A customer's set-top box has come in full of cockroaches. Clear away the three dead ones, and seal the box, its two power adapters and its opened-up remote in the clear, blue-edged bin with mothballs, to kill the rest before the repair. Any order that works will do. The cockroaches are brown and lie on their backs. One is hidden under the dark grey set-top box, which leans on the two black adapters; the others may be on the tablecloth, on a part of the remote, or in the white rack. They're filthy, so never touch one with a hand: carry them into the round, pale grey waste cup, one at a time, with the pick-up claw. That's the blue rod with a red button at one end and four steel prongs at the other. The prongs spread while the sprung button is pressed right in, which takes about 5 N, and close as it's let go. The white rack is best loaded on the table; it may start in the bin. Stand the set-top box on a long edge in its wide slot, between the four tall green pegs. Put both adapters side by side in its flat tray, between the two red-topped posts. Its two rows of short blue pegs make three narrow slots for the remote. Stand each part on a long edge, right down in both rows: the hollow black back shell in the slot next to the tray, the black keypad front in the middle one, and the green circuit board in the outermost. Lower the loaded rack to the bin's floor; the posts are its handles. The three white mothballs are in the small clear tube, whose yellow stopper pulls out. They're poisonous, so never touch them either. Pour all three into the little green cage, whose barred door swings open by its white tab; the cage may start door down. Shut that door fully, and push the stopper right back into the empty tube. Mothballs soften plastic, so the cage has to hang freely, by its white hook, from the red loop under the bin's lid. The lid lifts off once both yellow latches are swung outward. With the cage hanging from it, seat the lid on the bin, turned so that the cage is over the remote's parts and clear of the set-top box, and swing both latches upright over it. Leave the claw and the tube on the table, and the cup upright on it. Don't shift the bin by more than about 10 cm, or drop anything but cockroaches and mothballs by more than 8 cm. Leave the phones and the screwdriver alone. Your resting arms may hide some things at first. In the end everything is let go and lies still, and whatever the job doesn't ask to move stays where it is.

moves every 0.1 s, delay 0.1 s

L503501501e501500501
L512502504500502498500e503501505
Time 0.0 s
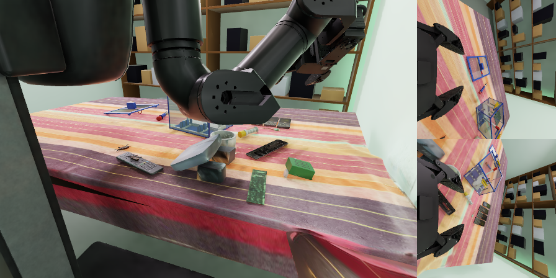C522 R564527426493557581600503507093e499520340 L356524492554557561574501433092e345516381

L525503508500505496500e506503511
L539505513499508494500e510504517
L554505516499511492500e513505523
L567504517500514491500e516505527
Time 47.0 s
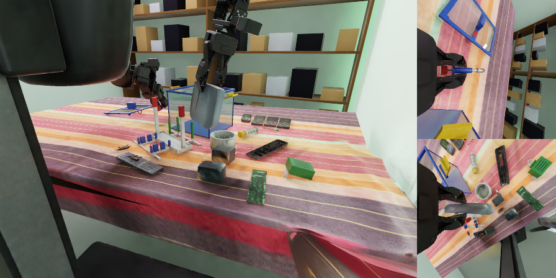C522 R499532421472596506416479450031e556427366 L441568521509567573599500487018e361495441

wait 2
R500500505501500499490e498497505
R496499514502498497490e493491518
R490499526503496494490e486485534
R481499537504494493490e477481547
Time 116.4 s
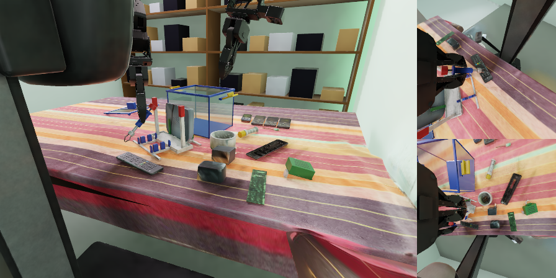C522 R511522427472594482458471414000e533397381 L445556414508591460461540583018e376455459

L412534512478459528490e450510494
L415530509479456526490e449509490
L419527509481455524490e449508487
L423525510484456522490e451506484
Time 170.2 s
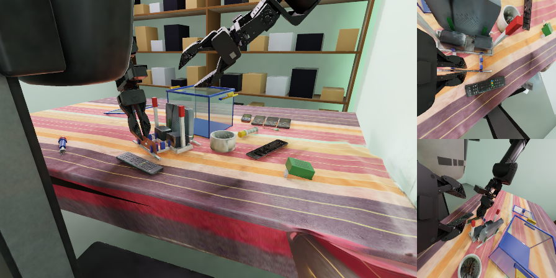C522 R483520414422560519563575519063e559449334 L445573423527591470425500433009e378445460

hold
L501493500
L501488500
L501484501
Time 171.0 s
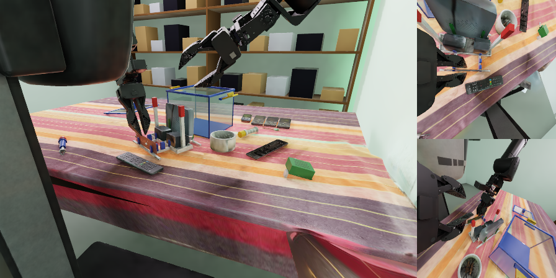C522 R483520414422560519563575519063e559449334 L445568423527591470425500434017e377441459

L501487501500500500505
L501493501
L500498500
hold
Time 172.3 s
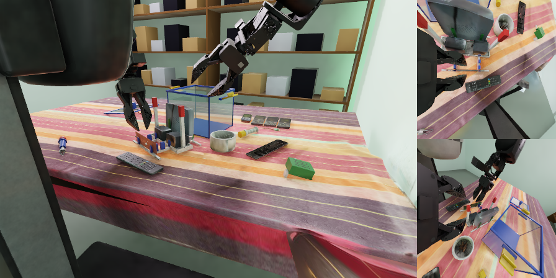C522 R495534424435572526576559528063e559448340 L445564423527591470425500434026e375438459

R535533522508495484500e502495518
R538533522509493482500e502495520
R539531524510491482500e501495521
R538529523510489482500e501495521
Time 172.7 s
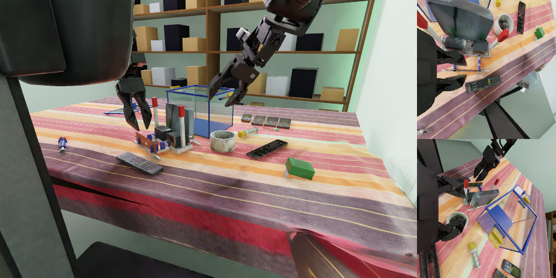C522 R509545434450580532584537540063e560446346 L445564423527591470425500434026e375438459

R537527521510486481500e500495522
R534525518510483480500e500494522
R531522517510481481500e499493523
R528518516509479481500e498493523
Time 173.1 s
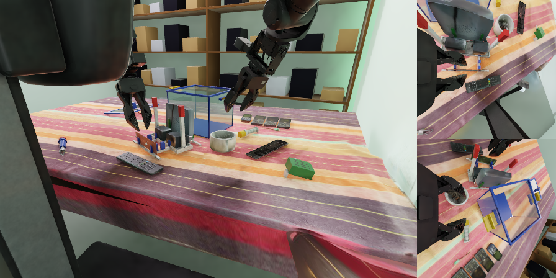C522 R524554444465586537579505562063e560444354 L445564423527591470425500434026e375438459

R525517511507476481500e497493523
R519516508506474482500e496493523
R517516502505473483500e496492522
R514516496503471484500e495492521
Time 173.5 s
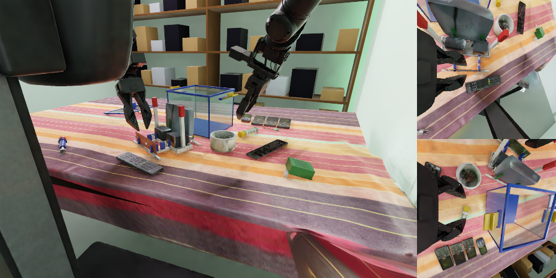C522 R533560450475589538550478584063e559441364 L445564423527591470425500434026e375438459

R514516490500471484500e494492521
R514516485498471485500e494492520
R514516480497471486500e494493519
R517516476495472487500e493493518
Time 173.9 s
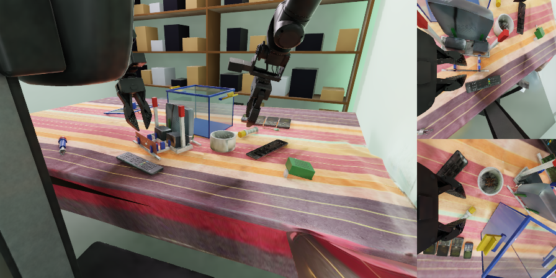C522 R537566446480593530505471595063e556438372 L445564423527591470425500434026e375438459

R519514473494473488500e493493517
R523512472493475488500e493493515
R524510471492477489500e494494514
R524508472492480490500e494495512
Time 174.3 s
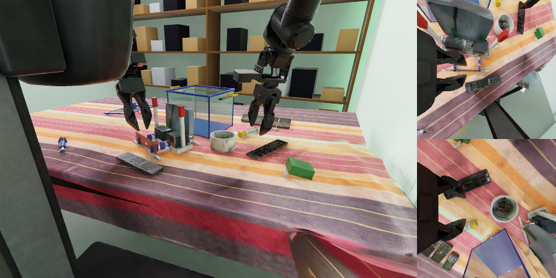C522 R545571435487598516464481591063e554435378 L445564423527591470425500434026e375438459

R525505474492483491500e495495511
R522503477492485492500e495496509
R520501482494488494500e496497507
R515501487496492496500e497497505
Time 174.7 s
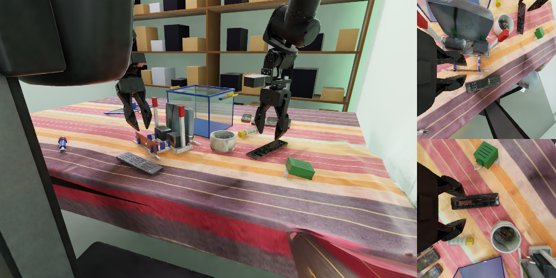C522 R553573426497600503441495581063e552434382 L445564423527591470425500434026e375438459

R510501491497496497500e498498503
R504500496e499499501
R501500498
hold
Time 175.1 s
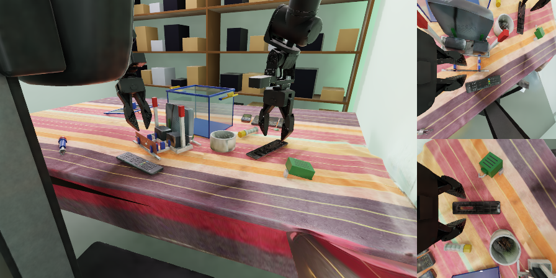C522 R556573423500600500437500578063e551433383 L445564423527591470425500434026e375438459

hold
hold
R501506499 L500500500500500500511
R501512499 L500500500500500500511
R500516499 L500500500500500500508
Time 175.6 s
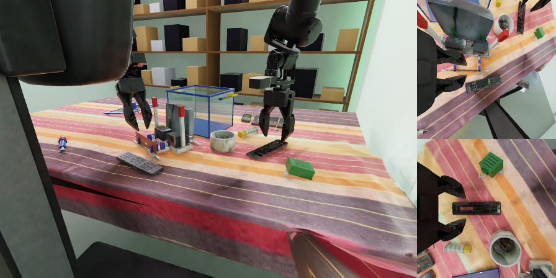C522 R557574423500600500437500578063e551434384 L445564423527591470425500434031e375438459

R499515499
R499511499
R500508499
R500508500
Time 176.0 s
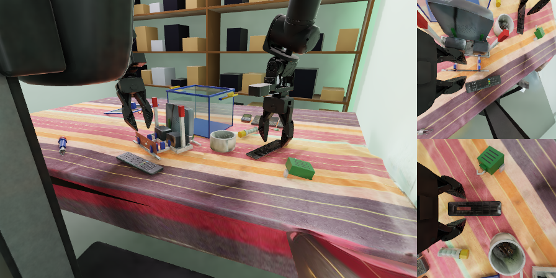C522 R557579423500600500437500578063e551438386 L445564423527591470425500434036e375438459

R500506500
R499504500
R500503500
R500504500
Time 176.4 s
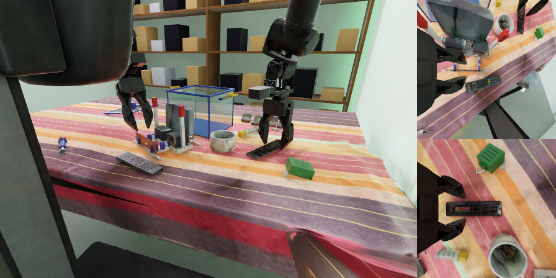C522 R557581422500600500437500578063e550439386 L445564423527591470425500434036e375438459

R500504500
R499503501
R499502501501500500460
R500501500501500500460
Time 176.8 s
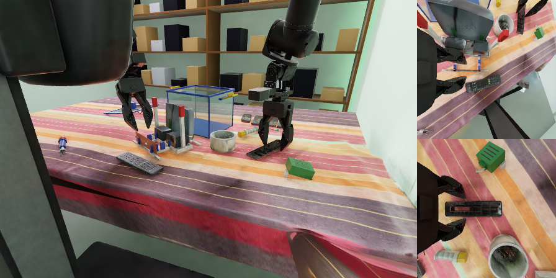C522 R557582423500600500437500578060e550440387 L445564423527591470425500434036e375438459

R499501499500500500460
R499501499500500500460
R499501499500500500460
R499501499500500500460
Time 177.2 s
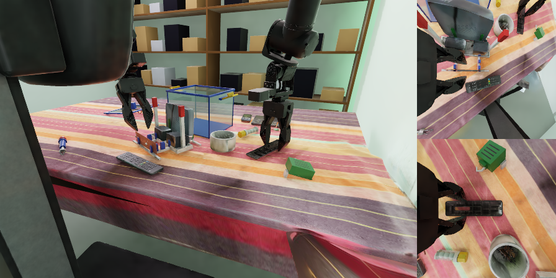C522 R557582423500600500437500577046e550440387 L445564423527591470425500434036e375438459

R499498499
R499495499
R500493499
R501494499
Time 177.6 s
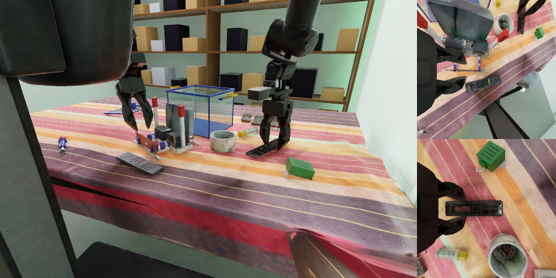C522 R557581423501600501437500577046e550439386 L445564423527591470425500434036e375438459

R500495499
R500495499
R500495498
R500496498
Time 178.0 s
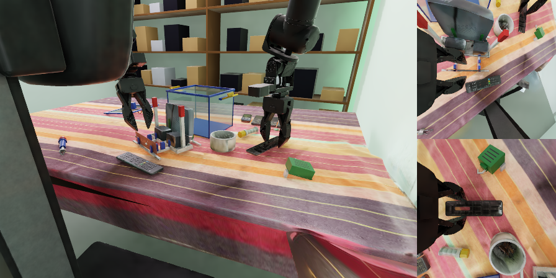C522 R557578423501600501437500577046e551437385 L445564423527591470425500434036e375438459

R500496498
R499496499
R500496499
R500496498
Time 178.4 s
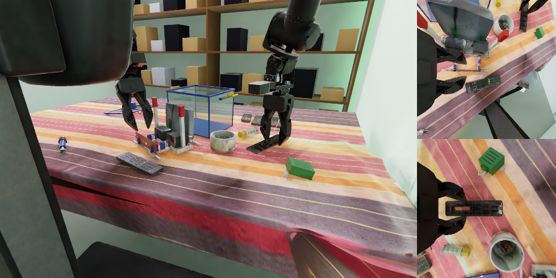C522 R557577423501600501437500577046e551436384 L445564423527591470425500434036e375438459

R500495498
R499495498
R500496499
R500499498
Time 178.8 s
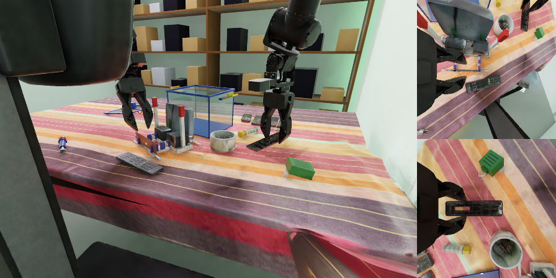C522 R557575423501600501437500577046e551434384 L445564423527591470425500434036e375438459

hold
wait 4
R493494507501498503490e500497499
R473475525506494509490e501489494
R450448549514488515490e502478485
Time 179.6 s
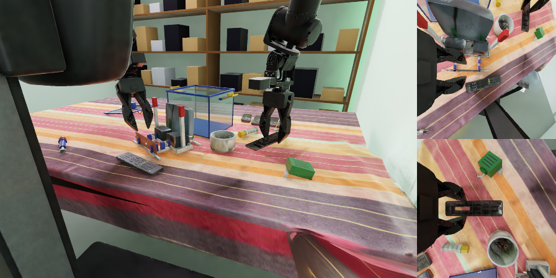C522 R554573424497600501435497576046e551433382 L445564423527591470425500434036e375438459

R430419562519482519490e502471477
R421397557521477521490e502468471
R421384544522474519490e501469468
R431385523520473515490e500473466
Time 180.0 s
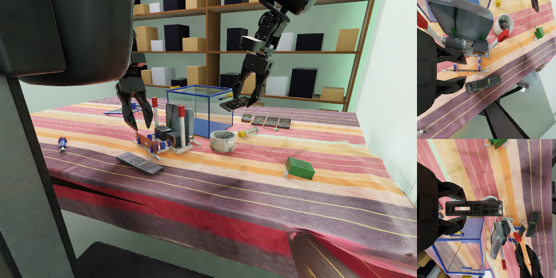C522 R525540442467592519423462551046e552423374 L445564423527591470425500434036e375438459

R443398505517475511490e500479468
R461421496514480507490e500485473
R477452494509487503490e500492483
R492479498504495501490e500497493
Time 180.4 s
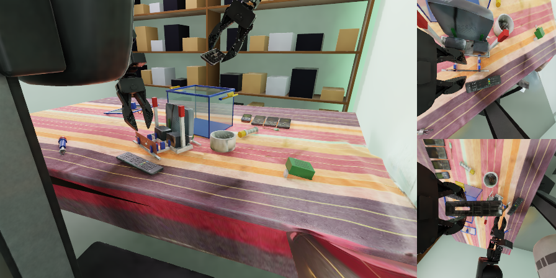C522 R505505443447582523419443516046e552415363 L445564423527591470425500434036e375438459

R498494500
hold
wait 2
L504497503502501498500e499498500
L518488511505504493500e498494499
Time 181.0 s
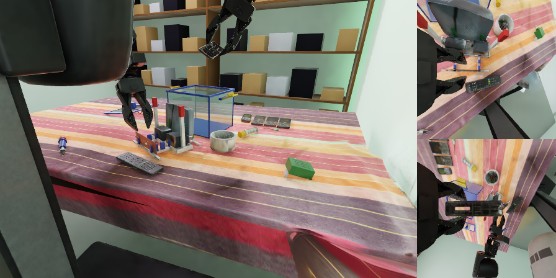C522 R504502443446581523419443512046e552415361 L445564423528591470425501434036e375437459

L535474520510509486500e496489498
L551459526515513480500e494484497
L560445527518516477500e493481496
L565431524520519474500e493478495
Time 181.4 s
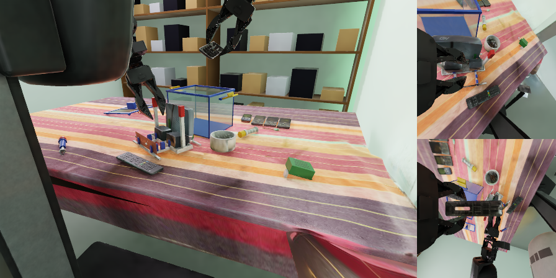C522 R504502443446581523419443512046e552415361 L460552432543588480419528448036e374433458

L564421518522521473500e491476494
L557417510523522474500e491477493
L549417502523522475500e491478493
L539423496522520478500e491480492
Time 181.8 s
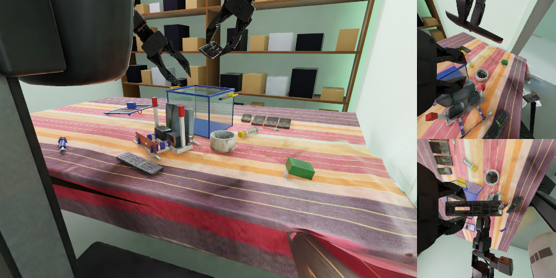C522 R504502443446581523419443512046e552415361 L485521438569572489427568488036e370424456

L528435492519517483500e492483493
L519451490514513487500e494487494
L511470493508508492500e496492497
L504488496503503497500e498497499
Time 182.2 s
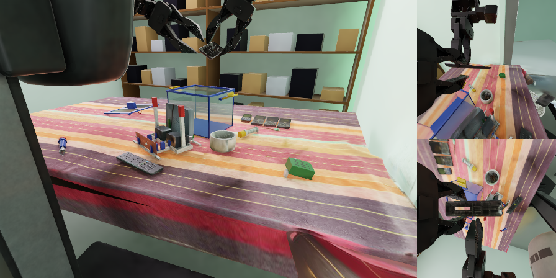C522 R504502443446581523419443512046e552415361 L496497436581557488446581522036e368418454

L501497499
hold
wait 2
L508506499e511503502
L525518496500499501500e531510506
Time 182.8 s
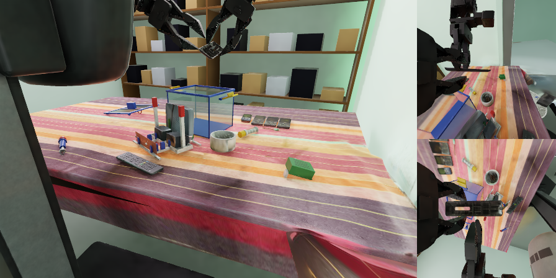C522 R504502443446581523419443512046e552415361 L496496435582557488447582523036e369418454

L530523493e538514506
L517514492e522509503
L505504497
hold
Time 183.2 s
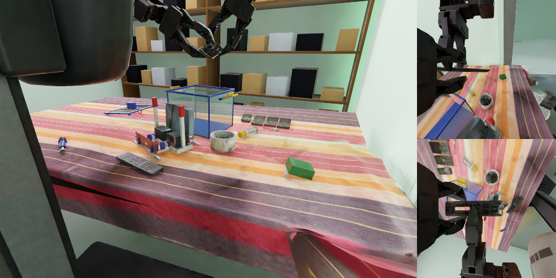C522 R504502443446581523419443512046e552415361 L504502434581557489446581522036e377421455

hold
hold
L501501500499500500464
L500500500499500500464
L500500499500500500473
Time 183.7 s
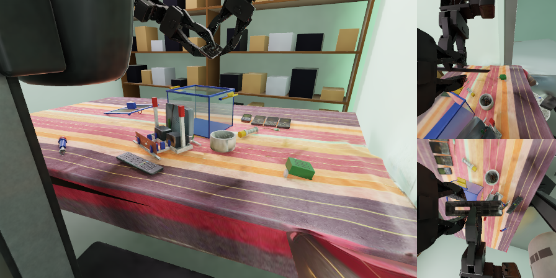C522 R504502443446581523419443512046e552415361 L504502434581557489446581522019e378421455

L500500499500500500490
L500500499500500500490
L500500499500500500490
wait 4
R500500500500500500518
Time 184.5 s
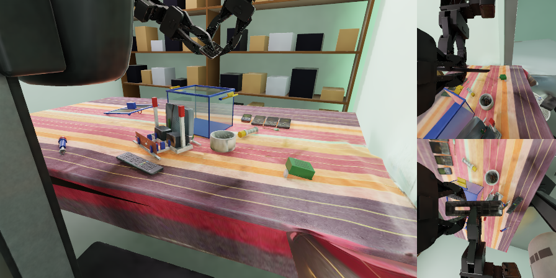C522 R504502443446581523419443512046e552415361 L504502434581557489446581521011e378421455

R500500500500500500518
R500500500500500500516
R500500500500500500507
hold
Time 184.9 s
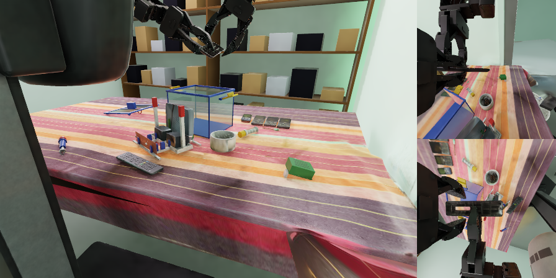C522 R504502443446581523419443512062e552415361 L504502434581557489446581522010e378421455

hold
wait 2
R503496498
R506491497
R509488497
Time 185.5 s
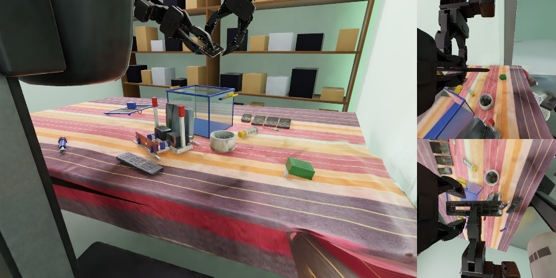C522 R505500442446581523419443512063e552414361 L504502434581557489446581522010e378421455

R509488497
R506492498
R505492498
R507490497
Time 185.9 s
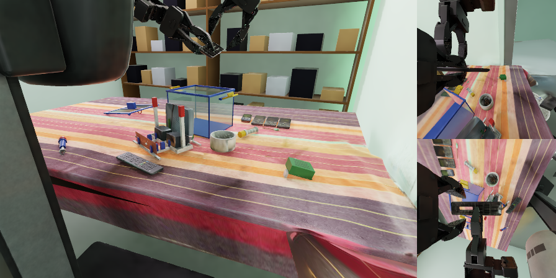C522 R507497441446581523419443512063e552414359 L504502434581557489446581522010e378421455

R509488497
R507491498
R503496499
hold
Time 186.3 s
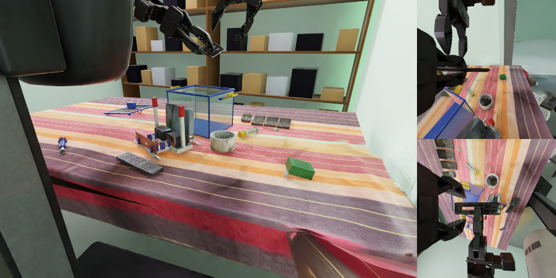C522 R510493440446581523419443512063e552413358 L504502434581557489446581522010e378421455

hold
hold
L500501501499499500490e499503501
L499505502496494502490e498508503
L495513504491488506490e497516505
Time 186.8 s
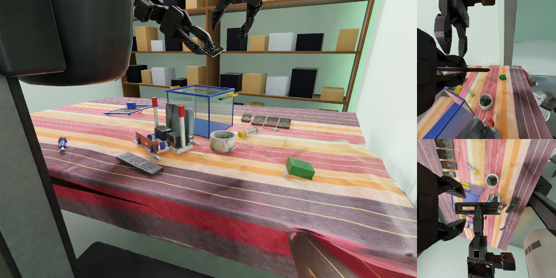C522 R510493440446581523419443512063e552413358 L504503435581558491444581518010e377423456

L488521502487483510490e496523507
L479529499484480515490e495528508
L467536490481481519490e494532507
L457539482480482521490e492533506
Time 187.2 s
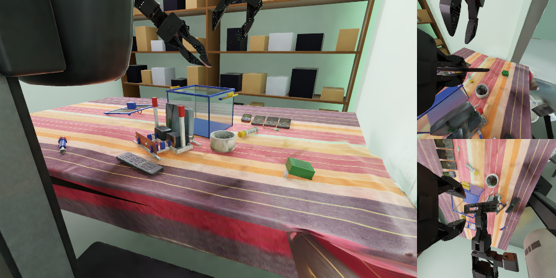C522 R510493440446581523419443512063e552413358 L497513435571571497430570489010e376431458

L447539474480483523490e492533504
L443534467481487524490e492531503
L446526467483490521490e493526501
L457517473487493516490e494520500
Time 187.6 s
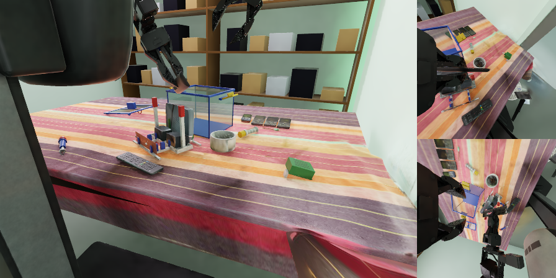C522 R510493440446581523419443512063e552413358 L475528425545589488417536456010e374442460

L472509482492496510490e496513500
L489502492497499504490e498506500
L498500499
hold
